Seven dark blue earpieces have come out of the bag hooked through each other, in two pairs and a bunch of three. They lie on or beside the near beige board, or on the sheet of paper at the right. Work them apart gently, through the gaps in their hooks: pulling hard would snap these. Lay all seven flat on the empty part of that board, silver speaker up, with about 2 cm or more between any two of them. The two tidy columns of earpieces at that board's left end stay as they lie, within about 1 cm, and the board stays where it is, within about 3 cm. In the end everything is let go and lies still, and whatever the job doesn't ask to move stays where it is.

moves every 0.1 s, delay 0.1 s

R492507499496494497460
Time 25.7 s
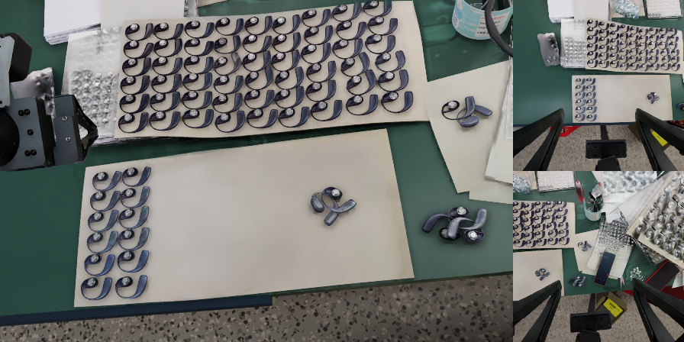C564 R566611322501588547600500499098 L417611316499588547600499503098

R483514499493487495460
R473523498490482493460
R468530497488481493466
R473527496490485493475
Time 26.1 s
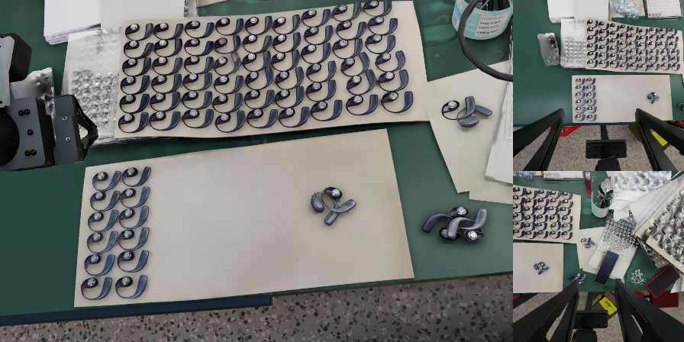C564 R560615322499591542599496511042 L417611316499588547600499503098

R474525496491486494491
R473525497493487494500
R470527498493486495500
R468529498492485495500
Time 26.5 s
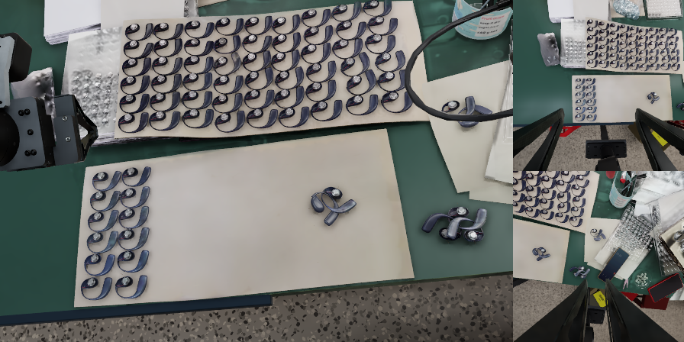C564 R550624321497595532596493528026 L417611316499588547600499503098

R468528500493486495500
R469528500493486496500
R468528499493486496500
R468528499493486497500
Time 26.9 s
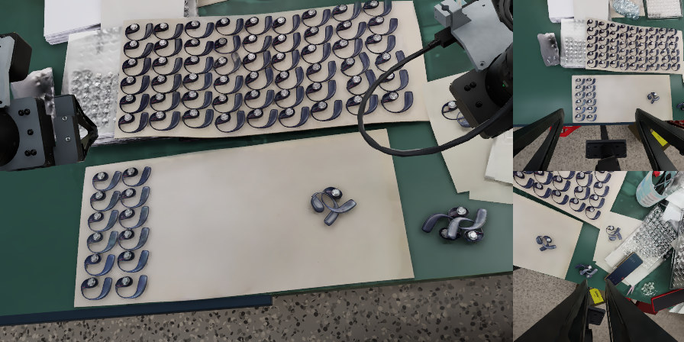C564 R537634321496597523589493545026 L417611316499588547600499503098

R468528498493485497500
R468529497493485497500
R467529497493484498500
R467529497493484498500
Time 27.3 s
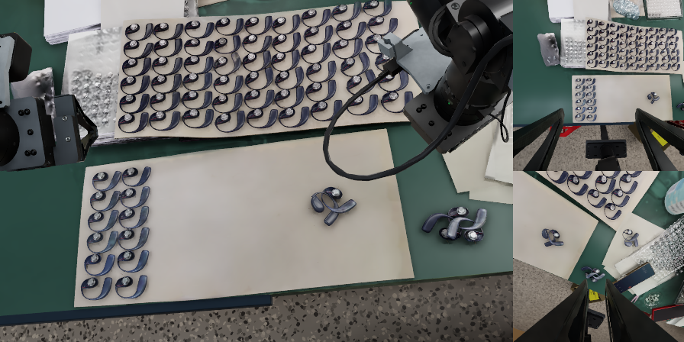C564 R528642320496599516582494557026 L417611316499588547600499503098

R466529497492484499500
R465529496492483500500
R465529494491483500500
R464528494492483501500
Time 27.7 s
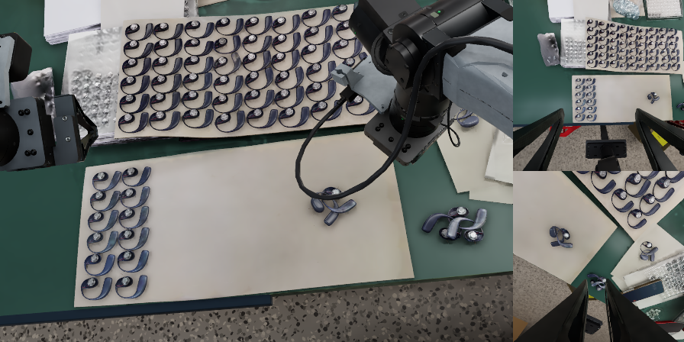C564 R518652321496600509572497569026 L417611316499588547600499503098

R463528494492483502500
R463525495492483502500
R474515496494487502500
R476511498495487503500
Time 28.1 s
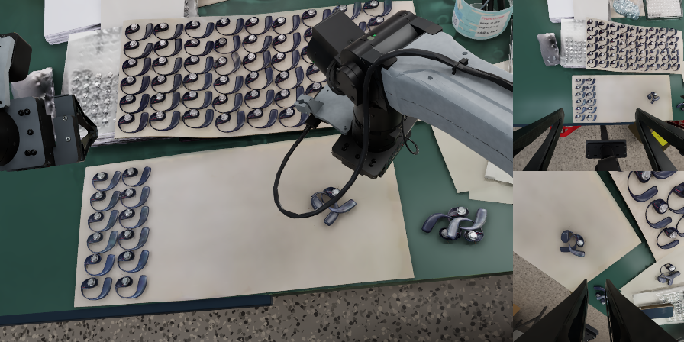C564 R507662320496600500561502580026 L417611316499588547600499503098

R478508497495488504500
R477510497494487503500
R478511495494488503500
R482509494494489502500
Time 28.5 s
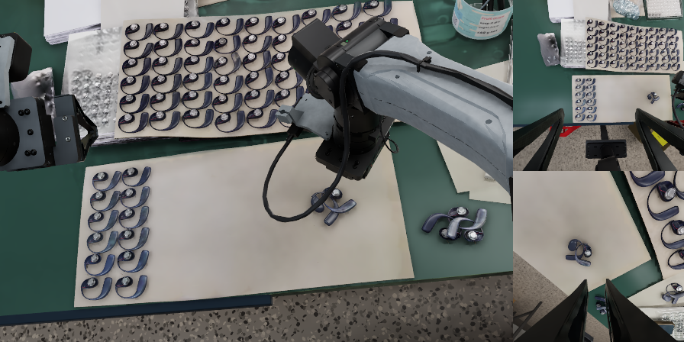C564 R502666321494600496552506585026 L417611316499588547600499503098

R487506494495491502500
R489505495496493502500
R491506494496494502500
R491507494496494501500
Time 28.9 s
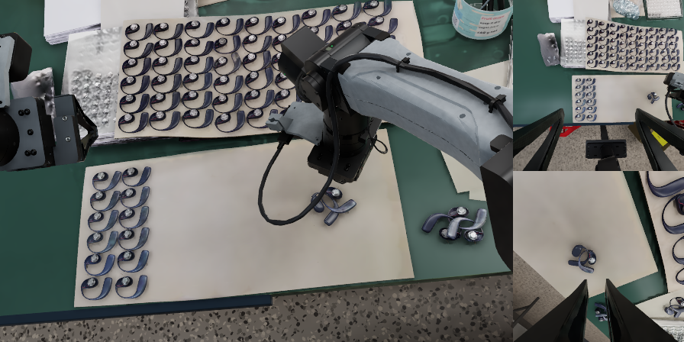C564 R499669320493600494547509588026 L417611316499588547600499503098

R492508494496494501500
R493508493496494501500
R494504494496495501500
R495502493496496501500
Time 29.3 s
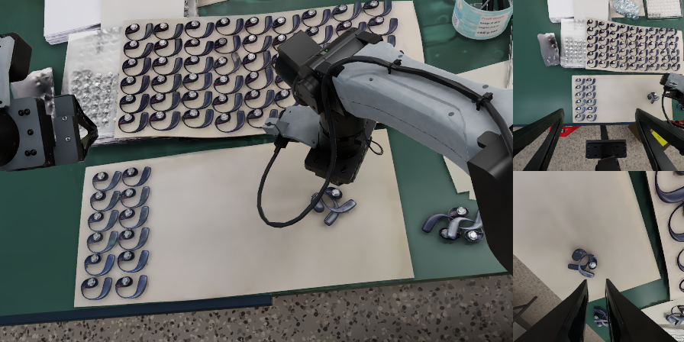C564 R497671321492599493544510589026 L417611316499588547600499503098

R497502492496497500500
R497501493496497500500
R497501493496497500500
R497501493496497500500
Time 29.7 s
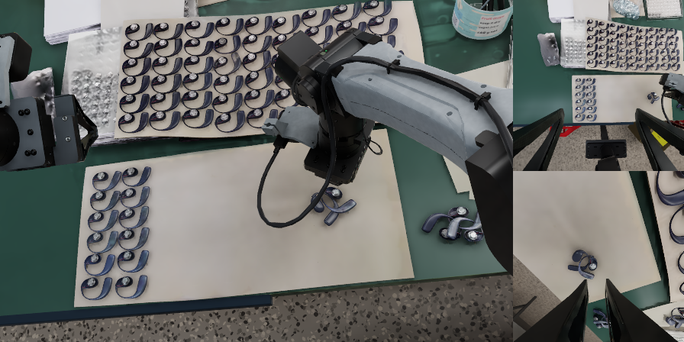C564 R497671321492599493543510590026 L417611316499588547600499503098

R498500493497498500500
R499499494
R501498496
R501498498
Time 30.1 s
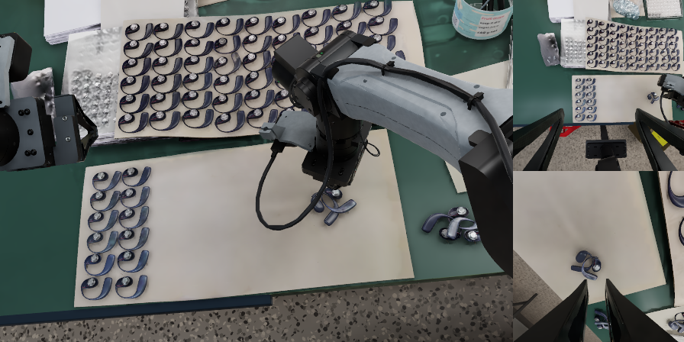C564 R496672319491599490541513590026 L417611316499588547600499503098

R501498499
hold
hold
hold
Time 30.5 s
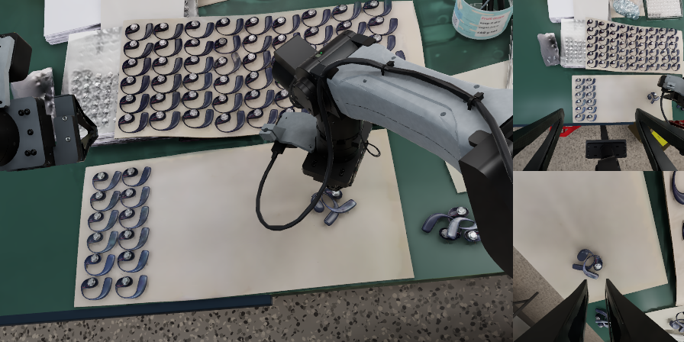C564 R496672319492599489541513590026 L417611316499588547600499503098

R500506500500499500500
R500511500
R500514500500498500500
R500515499
R500516498
R500517498499498499500
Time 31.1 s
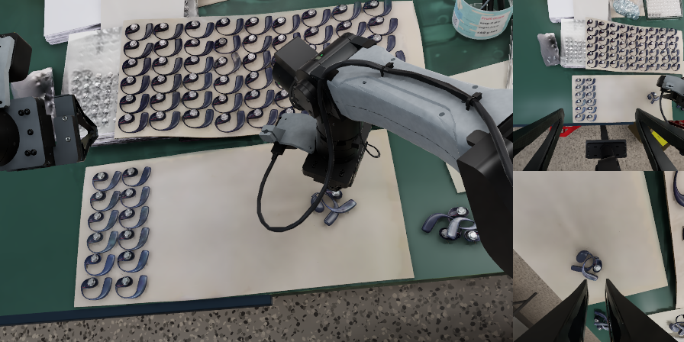C564 R496673319491599490540513591026 L417611316499588547600499503098

R500518498
R501519498499498499500
R501519498499498499500
R501516498
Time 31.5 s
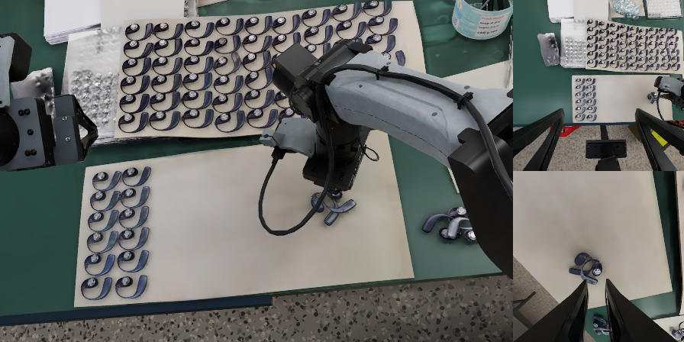C564 R496676319492599489539513591026 L417611316499588547600499503098

R500513498
R501510498
R501509498
R502509498
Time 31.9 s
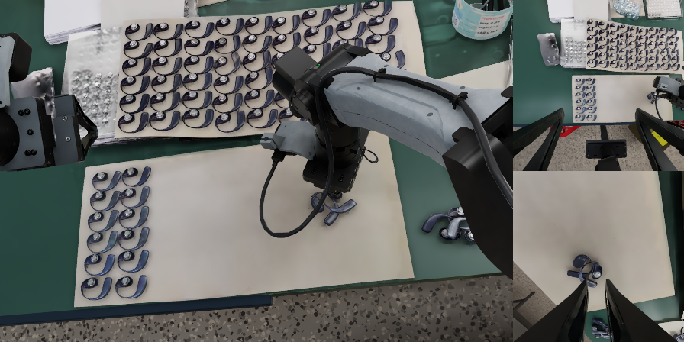C564 R495677319492599489538513592026 L417611316499588547600499503098

R502509498
R502508498
R501505499
R500502500
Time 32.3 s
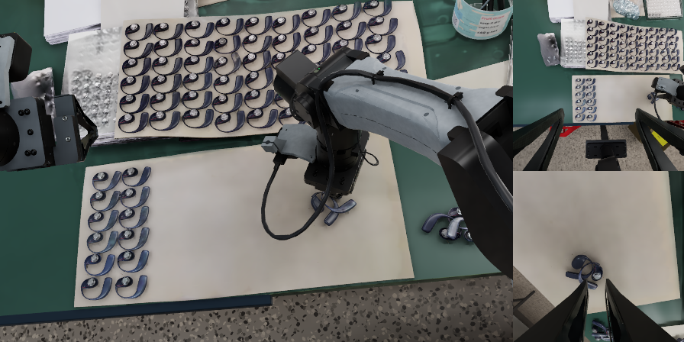C564 R496679318493599488538514592026 L417611316499588547600499503098

hold
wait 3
R500503500
R500505501500499501500
R500507501
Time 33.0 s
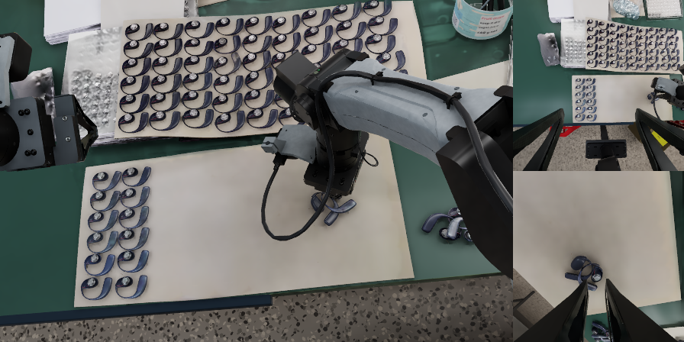C564 R496679318492599489537514592026 L417611316499588547600499503098

R500507501
R500506501
R500506501
R500505501
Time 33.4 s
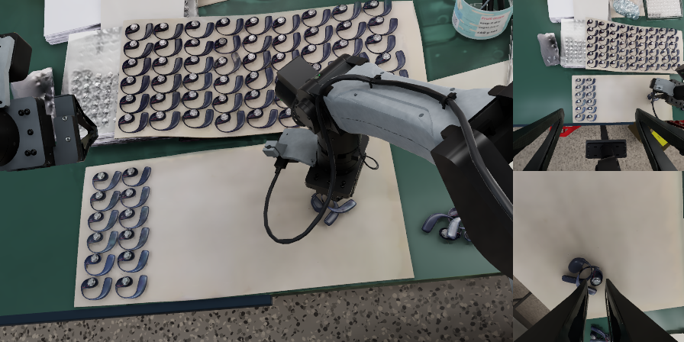C564 R496682318492599488536514592026 L417611316499588547600499503098

R500505501
R500504501500501500500
R500504501
R500503501
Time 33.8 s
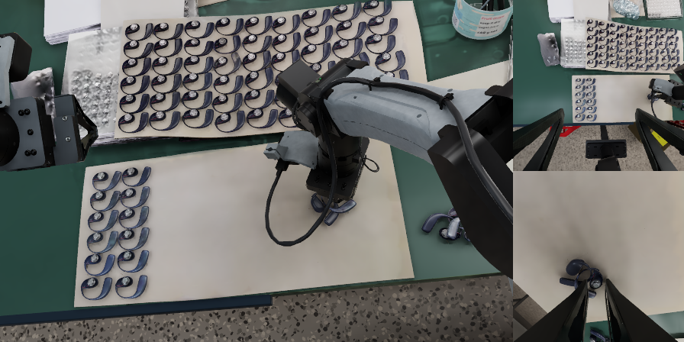C564 R496683318492599488536514592026 L417611316499588547600499503098

hold
hold
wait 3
R501502501
R501502501
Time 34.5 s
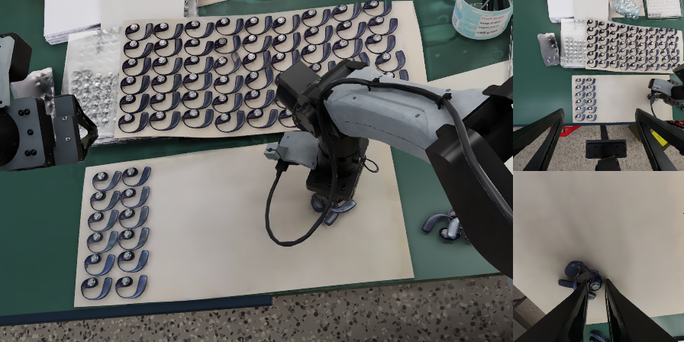C564 R496684318492599489536513592026 L417611316499588547600499503098

hold
hold
hold
R501500500499501500495
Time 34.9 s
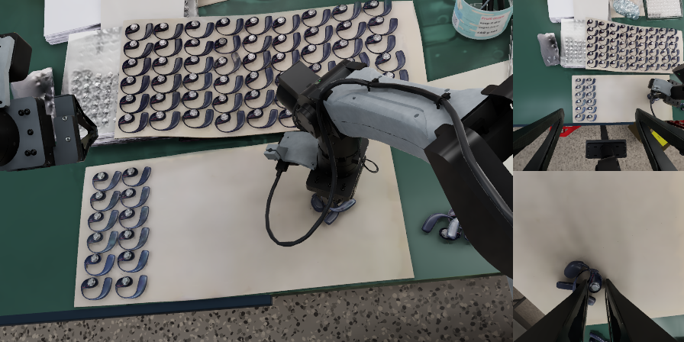C564 R496684318492599489536513592026 L417611316499588547600499503098

R501500500499501500495
R501500500500500500492
R501500500500500500492
R501500500500500499492
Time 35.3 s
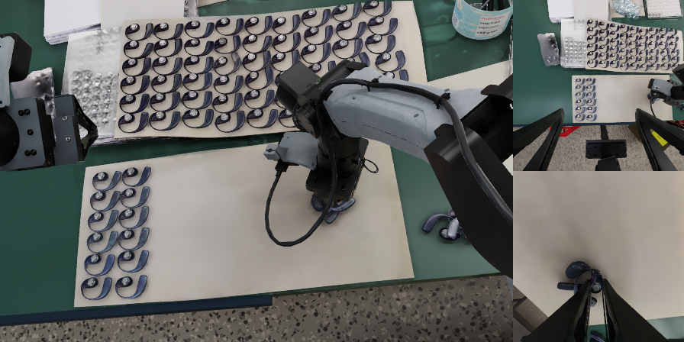C564 R495684318492599488536514592018 L417611316499588547600499503098

R501500500500500499492
R501500500500500499495
R501500500500500499495
R501500500500500499506
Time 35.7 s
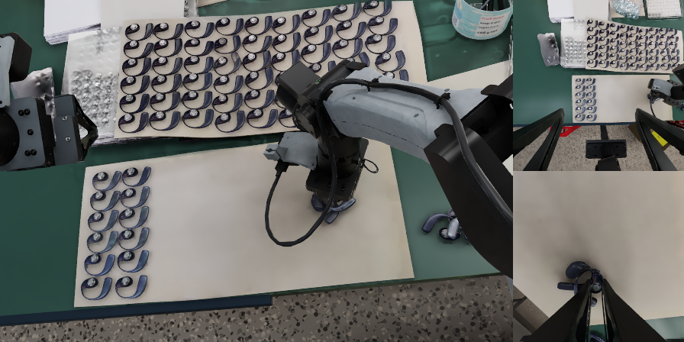C564 R495684318492599488536514592018 L417611316499588547600499503098

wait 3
R501497501501500500500
R500494502
R499492502502500501500
R498489503
R498486504503500502500
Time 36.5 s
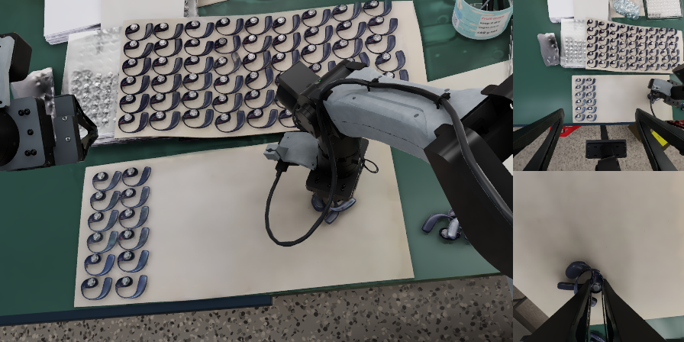C564 R496684318492599488536514592018 L417611316499588547600499503098

R497483505503500502500
R496483505503500503500
R495485506505501503500
R494487508507501503500
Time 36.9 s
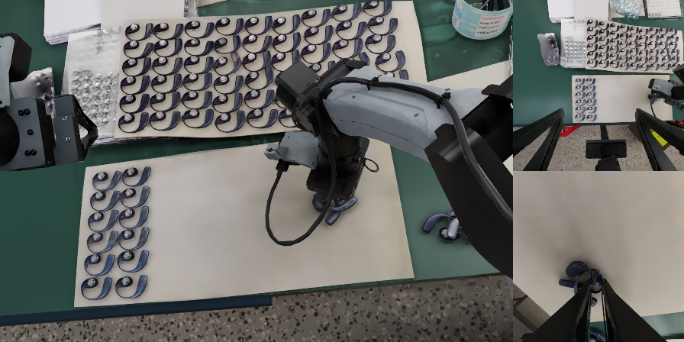C564 R496683318494599488537513592018 L417611316499588547600499503098

R492486509510502506500
R491485511513502509500
R490484511515502511500
R488482513517502512500
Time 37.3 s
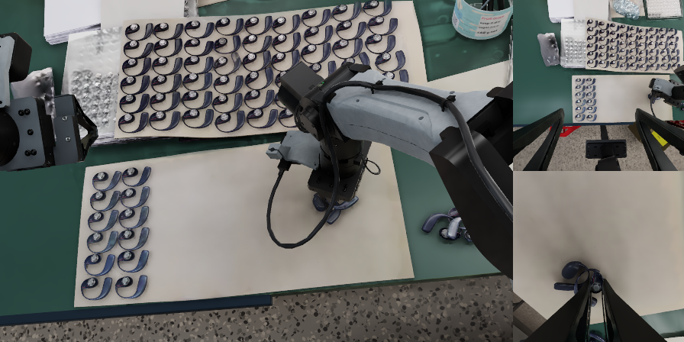C564 R497684319492599494539509592018 L417611316499588547600499503098

R487481514520502514500
R486479513524502516500
R485477513526502517500
R484474513526502517500
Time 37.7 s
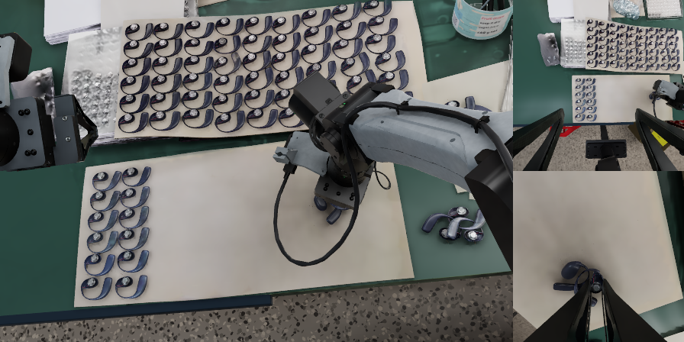C564 R498683318484598509541498591018 L417611316499588547600499503098

R483476515520502514500
R483474516520502514500
R483473516520502514500
R485473512519502514500
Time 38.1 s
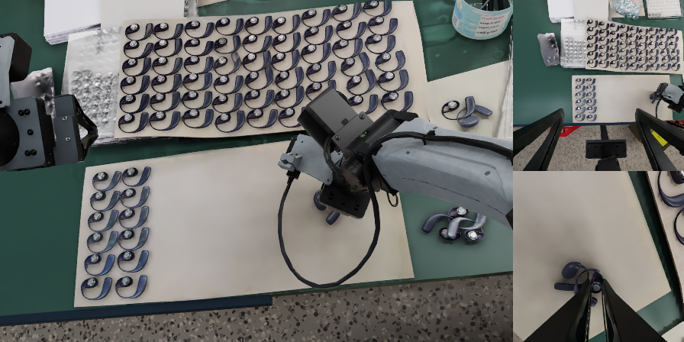C564 R497682319478595523543489590018 L417611316499588547600499503098

R484470513520501515500
R483469514521502515500
R484469514521502515500
R484468514522502515500
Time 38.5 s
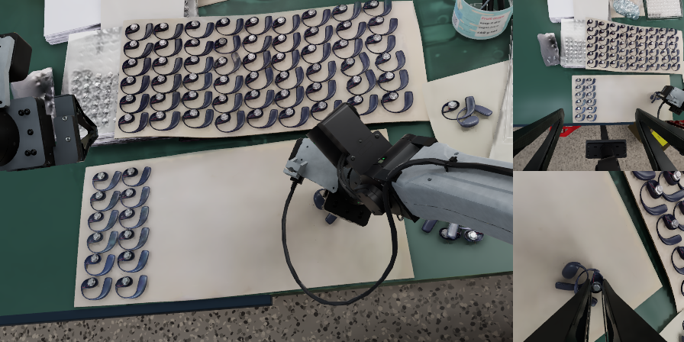C564 R497680319473590533545481587018 L417611316499588547600499503098

R484466515523502516500
R484466515522502516500
R483464515523502516500
R483462516523502517500
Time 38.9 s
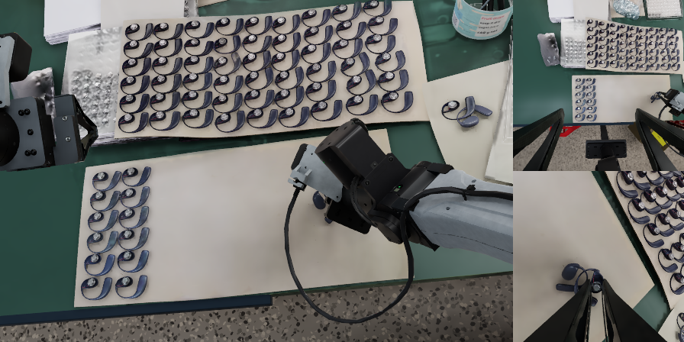C564 R496678320468583545547473584018 L417611316499588547600499503098

R484462514523502516500
R484461515525502517500
R484460515528501517500
R484462514529502517500
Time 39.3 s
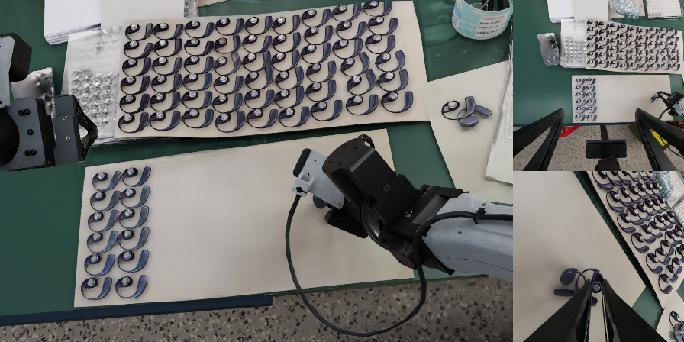C564 R496677320463573557550464579018 L417611316499588547600499503098

R484462514530502518500
R484460513530502518500
R485462512529502517500
R486462511523501514500
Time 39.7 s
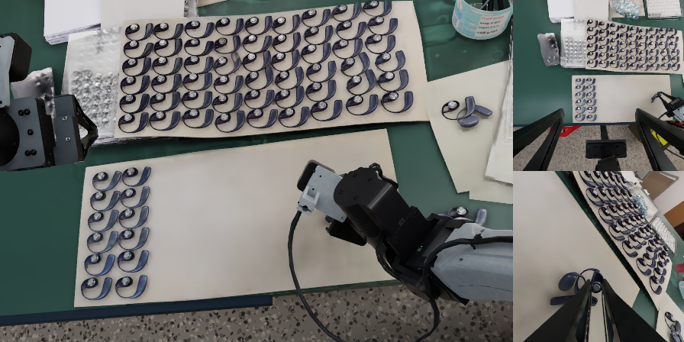C564 R495676321459557571555453569018 L417611316499588547600499503098

R487462511519501513500
R488462511515500512500
R491469508511500510500
R492475505509499508500
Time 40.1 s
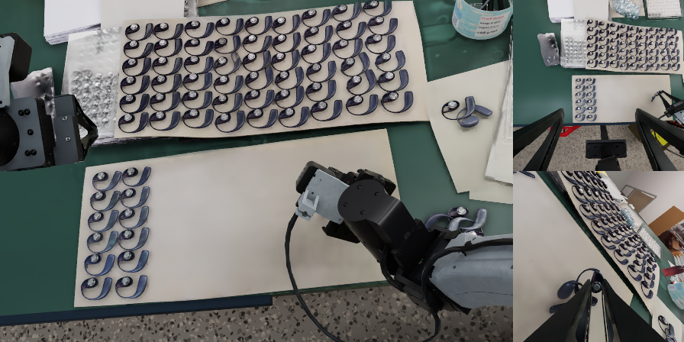C564 R493672323457547577558449564018 L417611316499588547600499503098

R493478504508499507500
R494480503507499506500
R495483502505499505500
R496487501504500504500
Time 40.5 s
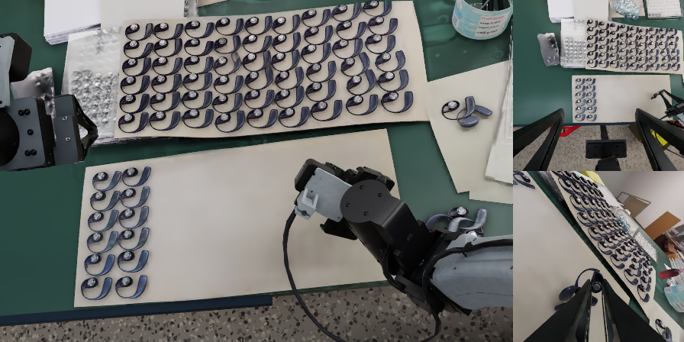C564 R492669323455543579559448562018 L417611316499588547600499503098

R497490501502500503500
R498494501
R500497501
hold
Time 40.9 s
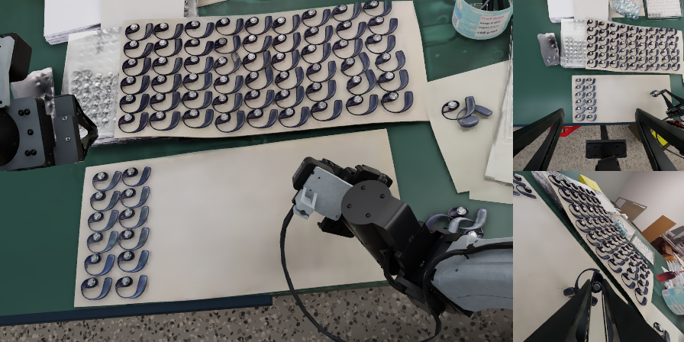C564 R491667324454540580560448561018 L417611316499588547600499503098

hold
hold
hold
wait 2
R501499501
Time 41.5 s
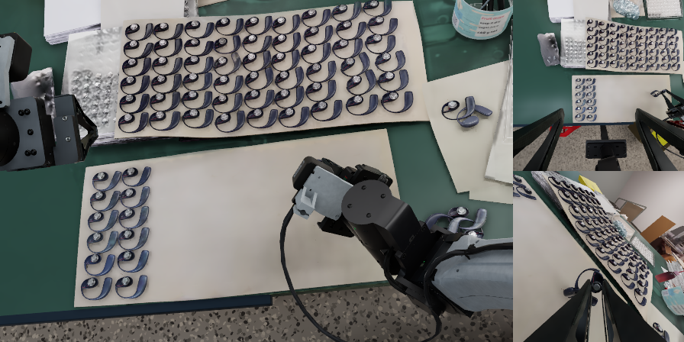C564 R491666324454539580560448561018 L417611316499588547600499503098

R501495501500500501500
R501492502
R501493502501499502500
R502499502498496501500
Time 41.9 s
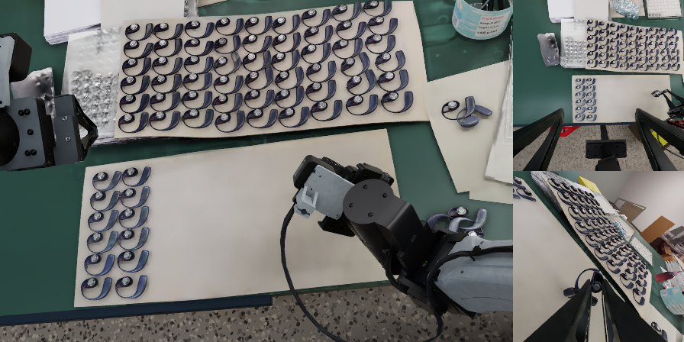C564 R492664324454538580561448560018 L417611316499588547600499503098

R503505500496492501500
R503507499495489500500
R503508497496489500500
R503509496496489499500
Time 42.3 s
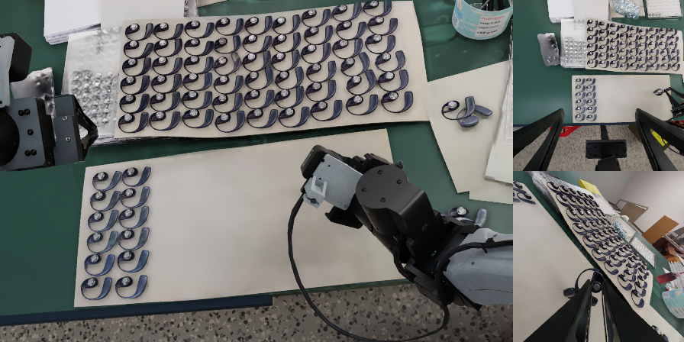C564 R494664326449539577560452564018 L417611316499588547600499503098

R503509496496490499500
R504507498496491499500
R502506497497492499500
R502508496497493498500
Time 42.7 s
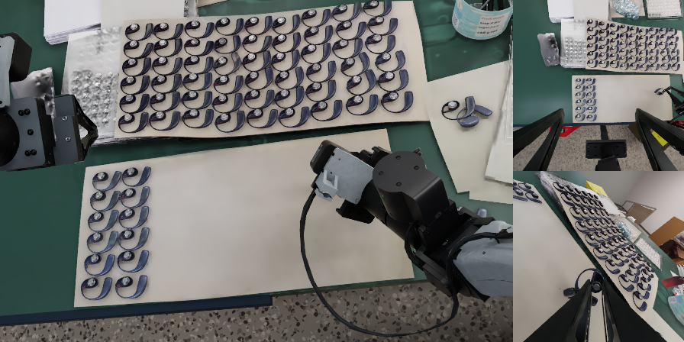C564 R496665327445542573556454569018 L417611316499588547600499503098

R501510497496493498500
R503511498496494498500
R503511499496494498500
R502511499496493498500
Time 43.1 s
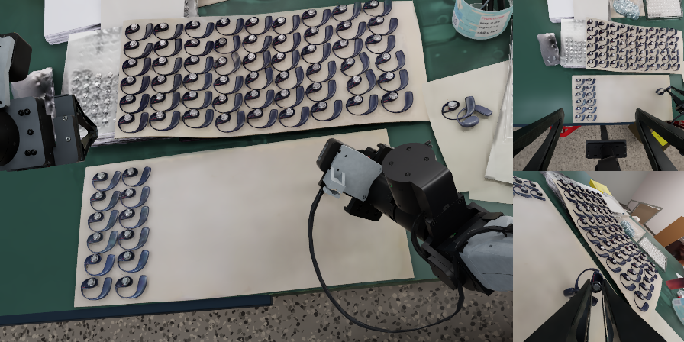C564 R497667328443544570553455572018 L417611316499588547600499503098

R502512499495493498500
R501511499496494498500
R500511499496494498500
R501511500496494498500
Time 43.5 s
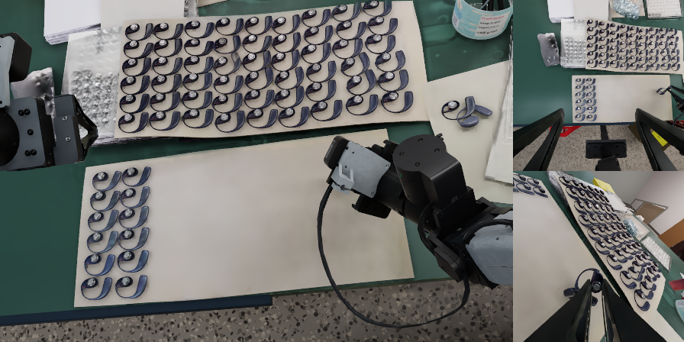C564 R499668328441546567551456574018 L417611316499588547600499503098

R503511501495494499500
R503512501495493499500
R503512500495493499500
R501511499495493498500
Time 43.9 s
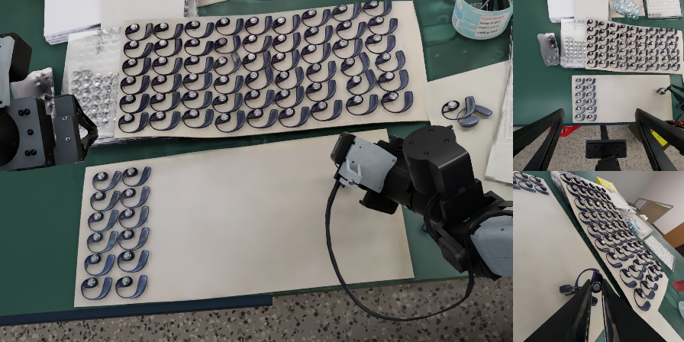C564 R501669329439547564548459577018 L417611316499588547600499503098

R501510498495493498500
R501510499495493499500
R503511499495493499500
R504512499495493499500
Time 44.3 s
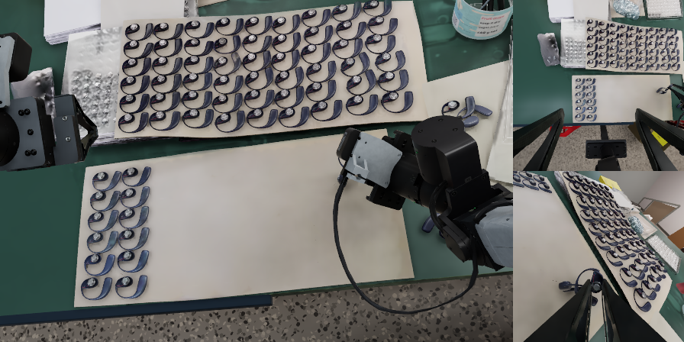C564 R503670330437549560546460580018 L417611316499588547600499503098

R504512499495492499500
R501511498495493499500
R500510497495493499500
R501511497495493499500
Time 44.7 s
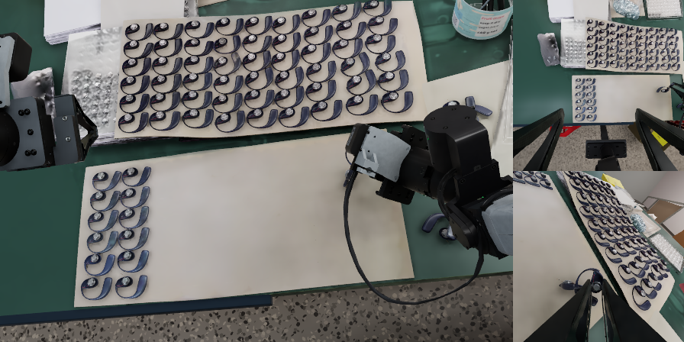C564 R505671331436550558543461582018 L417611316499588547600499503098

R503512498494493499500
R505512499494493499500
R504512498494492499500
R501511496495493499500
